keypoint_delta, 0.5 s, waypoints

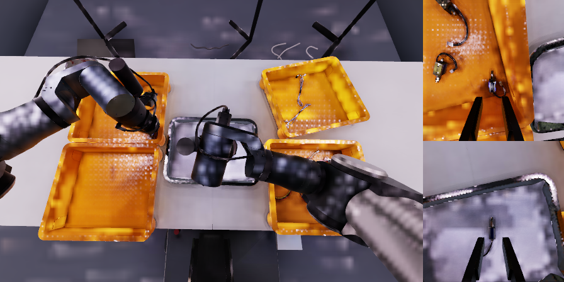R 26 544 153, 9 94 33, 97 0 -25, 27. L -236 546 211, 0 100 0, 95 0 -31, 28. Camera 602, 0 96 29, 100 0 0

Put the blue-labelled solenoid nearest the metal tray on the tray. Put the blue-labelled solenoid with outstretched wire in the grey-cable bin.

R496536500505499499496499500 L502537501494500499503500498
